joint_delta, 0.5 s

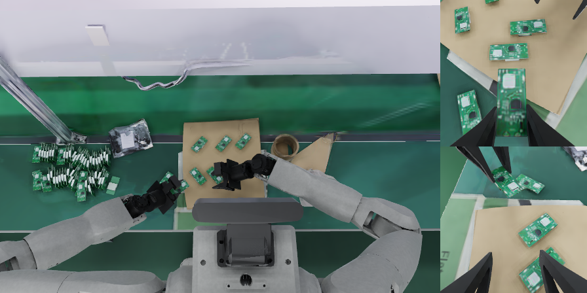R joints -34 -42 71 104 -24 -21 37, 404 70 88, -8 78 -62, 100 9 -1, 50. L joints 20 77 -70 -123 46 18 -5, 365 215 76, 46 -49 -74, -78 -62 -8, 31. Camera 32 43 1345, 37 1 -93, 1 -100 0

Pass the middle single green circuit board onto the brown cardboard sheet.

R452533531458525542582501 L551459490538407520665487
